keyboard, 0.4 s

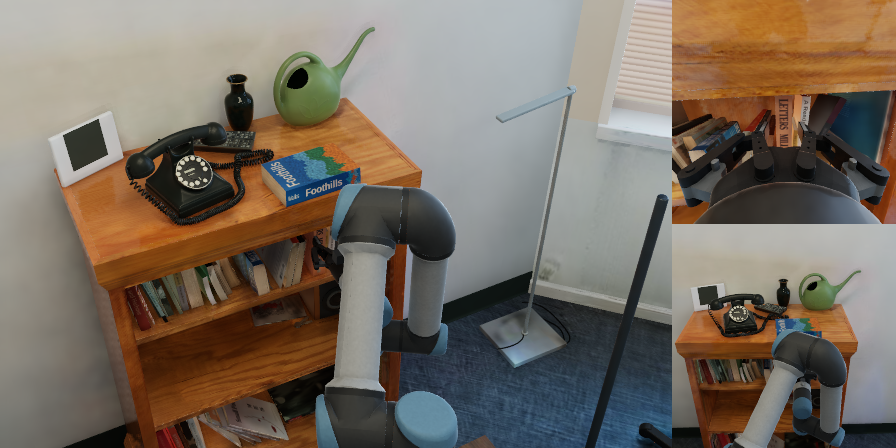R -22 1297 1628, -39 -1 92, 92 5 39, 47. Camera 1450, 0 61 79, 100 0 0

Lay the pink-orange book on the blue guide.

> a8 f1 w20
